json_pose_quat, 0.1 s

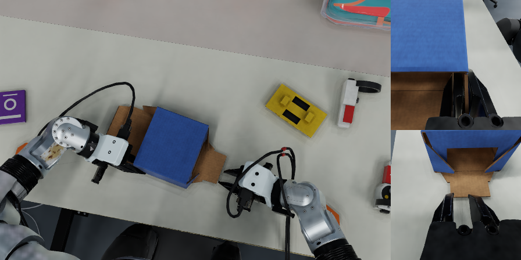R 249 -51 32, 7 83 -56, 100 -9 -2, 18. L 218 117 31, -8 -83 -55, -100 8 1, 3. Camera 115 -26 899, 24 7 -97, 28 -96 0
{"right": {"position": [0.249, -0.051, 0.032], "rotation": [0.323, -0.655, -0.591, -0.343], "gripper": 0.018}, "left": {"position": [0.218, 0.117, 0.031], "rotation": [0.354, 0.599, -0.644, 0.318], "gripper": 0.003}}

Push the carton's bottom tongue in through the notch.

{"right": {"position": [0.249, -0.061, 0.024], "rotation": [0.320, -0.658, -0.591, -0.339]}, "left": {"rotation": [0.353, 0.598, -0.645, 0.318], "gripper": 0.001}}
